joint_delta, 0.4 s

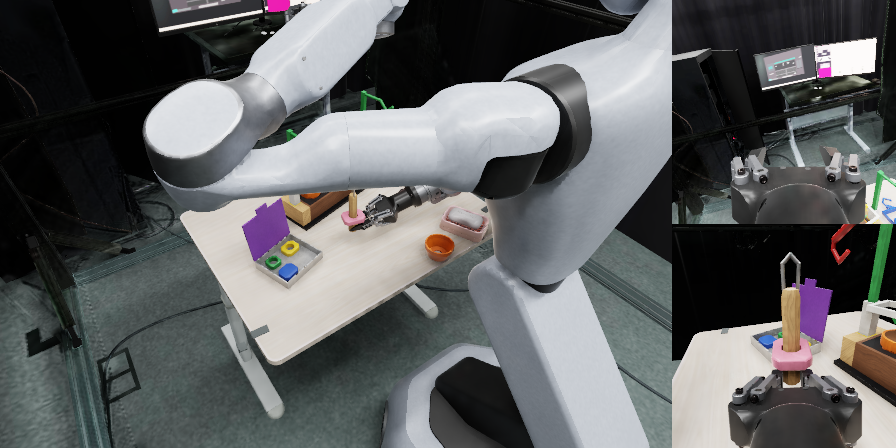R joints -36 58 -35 86 30 0 -27, 411 122 67, 26 90 -34, 96 -28 -1, 22. L joints -34 -25 41 -132 -126 33 -70, 538 158 551, 91 -14 -39, -20 -97 -12, 73. Camera -252 611 825, 62 -41 -67, -56 -83 -1

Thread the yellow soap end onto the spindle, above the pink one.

R500500500500500500500478 L469556550495448510485501
